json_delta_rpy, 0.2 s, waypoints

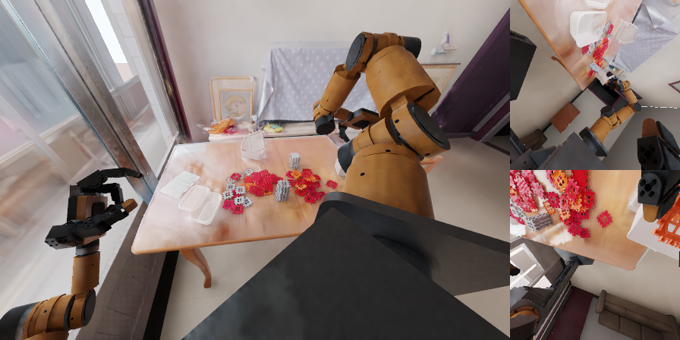R 319 -915 199, -40 40 -82, 84 52 -16, 52, tips -94 -72 150, -112 -134 151, -79 -143 151, -37 -90 42, -19 -109 35. L 523 41 328, -39 -92 2, 92 -39 10, 69, tips -93 70 152, -117 143 154, -92 160 151, -37 91 42, -18 109 35. Base. Head -38 42. Camera 79 -39 679, 59 -46 -66, -61 -79 0

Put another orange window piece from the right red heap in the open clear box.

{"right": {"position": {"x": -0.7, "y": 0.6, "z": -2.5}, "rotation": {"roll": -0.1, "pitch": 0.1, "yaw": 0.0}, "grip": 0.33, "thumb": {"thumb_x": 0.5, "thumb_y": 0.0, "thumb_z": -0.1}, "index": {"index_x": -0.1, "index_y": 0.0, "index_z": -0.3}, "middle": {"middle_x": 0.0, "middle_y": 0.1, "middle_z": 0.0}, "ring": {"ring_x": -0.2, "ring_y": -0.3, "ring_z": -0.2}, "little": {"little_x": -0.1, "little_y": -0.1, "little_z": -0.1}}, "left": {"grip": 0.45, "index": {"index_x": -0.3, "index_y": 0.3, "index_z": 0.0}, "middle": {"middle_x": -0.1, "middle_y": 0.1, "middle_z": -0.1}, "ring": {"ring_x": 0.0, "ring_y": 0.1, "ring_z": 0.2}, "little": {"little_x": 0.0, "little_y": 0.1, "little_z": 0.1}}}
